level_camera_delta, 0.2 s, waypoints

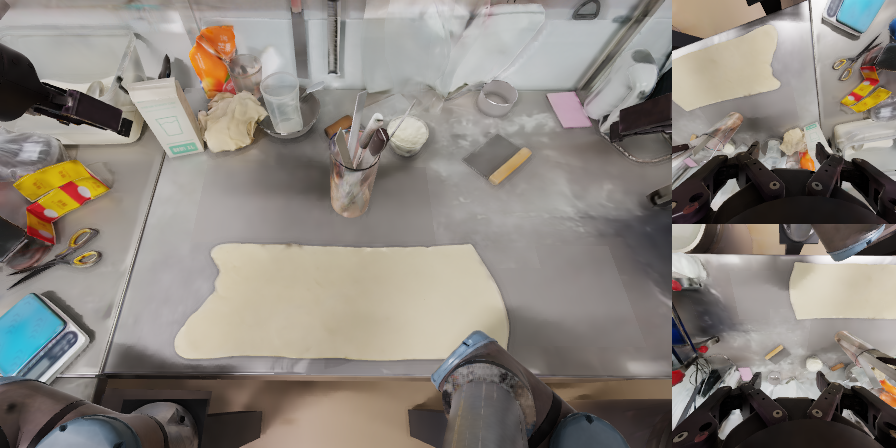R 394 333 301, 0 89 46, -100 0 0, 87. L -323 363 342, 16 90 41, -96 4 28, 87. Camera 753, 1 89 46, 100 -1 0

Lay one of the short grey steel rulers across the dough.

L595527538501545489500
